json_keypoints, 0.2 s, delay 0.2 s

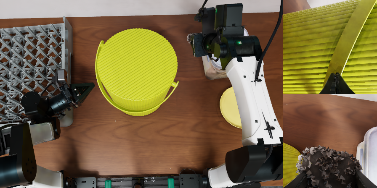R 453 -216 264, 59 14 -79, 20 -98 -2, 44. L 338 153 182, 50 -87 -2, -10 -8 99, 0. Camera 66 -15 885, 32 -1 -95, -3 -100 0
{"right": {"points": [382.3, -232.8, 359.0, 446.7, -184.4, 264.5, 459.7, -246.8, 262.9]}, "left": {"points": [278.1, 257.2, 184.2, 336.6, 152.2, 191.7, 338.6, 153.8, 171.9]}}

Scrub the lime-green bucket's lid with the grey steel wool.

{"right": {"points": [392.9, -278.2, 339.3, 464.5, -240.1, 246.3, 471.6, -297.5, 246.2]}, "left": {"points": [282.3, 257.4, 179.4, 339.2, 151.9, 190.1, 339.0, 151.6, 170.1]}}
